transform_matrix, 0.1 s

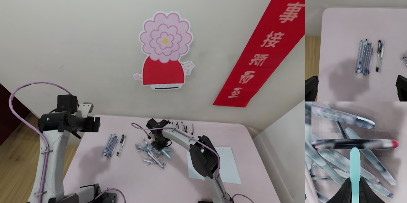R 299 -6 41, -4 -4 -100, 76 -65 -1, 7. L 276 361 312, 48 3 -88, 4 -100 -1, 90. Camera -45 42 896, 65 3 -76, 7 -100 3
right matrix: 0.652 0.757 -0.037 0.299 0.757 -0.653 -0.035 -0.006 -0.051 -0.005 -0.999 0.041; gripper: 0.007
left matrix: 0.876 0.036 0.481 0.276 0.026 -0.999 0.026 0.361 0.481 -0.010 -0.876 0.312; gripper: 0.090

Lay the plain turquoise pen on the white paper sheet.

right matrix: 0.720 0.693 -0.024 0.298 0.693 -0.721 -0.013 -0.044 -0.026 -0.008 -1.000 0.091; gripper: 0.001
